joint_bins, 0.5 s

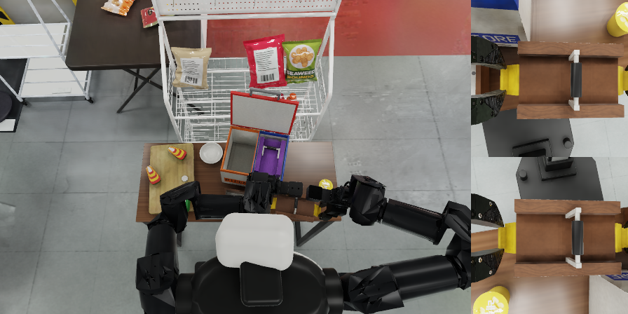R joints -96 -81 118 -139 -35 59 32, 285 -280 91, 3 17 -99, 98 -19 0, 32. L joints -56 9 -87 -108 -34 86 -86, 325 -84 94, -3 -17 -98, -98 20 0, 32. Camera 9 43 1347, 38 0 -93, -3 -100 -1

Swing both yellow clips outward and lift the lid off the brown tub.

142 136 136 146 131 110 113 0 146 124 133 146 128 112 146 0
